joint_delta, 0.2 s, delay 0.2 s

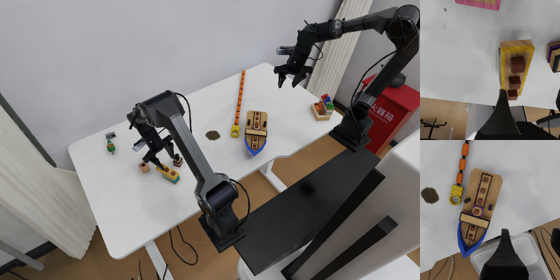R joints 20 82 -50 -2 53 49, 256 -218 277, 13 3 -99, -47 -88 -9, 51. L joints 7 139 -89 -8 68 -9, 334 304 83, -44 -15 -88, 32 -95 1, 58. Camera -257 508 932, 53 -37 -77, -57 -82 0

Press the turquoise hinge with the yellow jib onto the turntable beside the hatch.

R498501501504506497501 L522524485493510495499
